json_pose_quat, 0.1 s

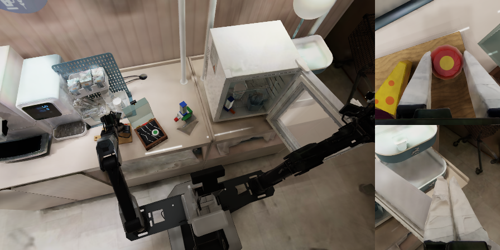R 159 -645 493, 69 -64 -35, -68 -73 1, 0. L 554 322 36, 52 -23 -82, -39 -92 0, 37. Camera -51 93 1136, 41 -12 -90, -28 -96 0
{"right": {"position": [0.159, -0.645, 0.493], "rotation": [0.210, 0.765, -0.298, 0.530], "gripper": 0.000}, "left": {"position": [0.554, 0.322, 0.036], "rotation": [0.061, 0.935, -0.192, 0.292], "gripper": 0.037}}

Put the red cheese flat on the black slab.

{"right": {"position": [0.160, -0.645, 0.493]}, "left": {"position": [0.549, 0.320, 0.062], "rotation": [0.060, 0.935, -0.191, 0.293], "gripper": 0.030}}
